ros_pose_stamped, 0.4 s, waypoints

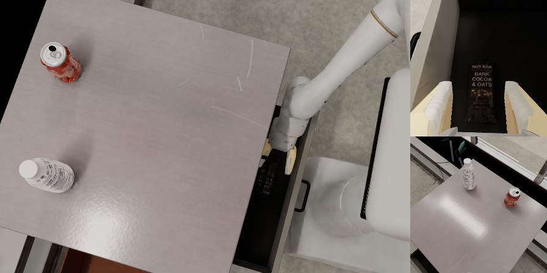R 246 -57 -379, 1 69 -73, 100 -3 -2, 71. Camera 410 144 1067, 4 -17 -99, -97 -23 0
pose: {position: {x: 0.2461, y: -0.0574, z: -0.3792}, orientation: {x: -0.669, y: -0.645, z: -0.260, w: 0.262}}
gripper: {position: 0.0707}

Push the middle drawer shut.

pose: {position: {x: 0.2329, y: -0.0833, z: -0.3256}, orientation: {x: -0.673, y: -0.643, z: -0.264, w: 0.252}}
gripper: {position: 0.0511}
